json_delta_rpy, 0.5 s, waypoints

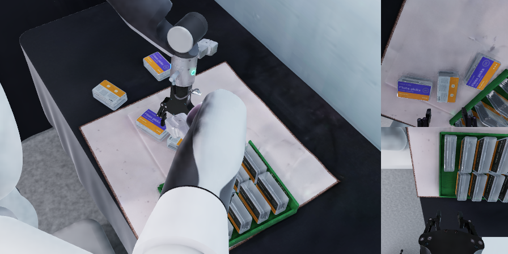R 362 -225 160, 0 0 -100, 100 -2 0, 37. L 434 47 86, -17 -13 -98, 60 -80 0, 69. Camera 141 -550 932, 30 54 -79, 88 -48 0

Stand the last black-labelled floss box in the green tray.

{"right": {"position": {"x": -4.8, "y": 140.0, "z": -13.1}, "rotation": {"roll": -0.1, "pitch": 0.2, "yaw": 0.3}, "grip": 0.53}, "left": {"position": {"x": 2.6, "y": -6.5, "z": -16.9}, "rotation": {"roll": -1.2, "pitch": 1.9, "yaw": -5.0}, "grip": 1.00}}
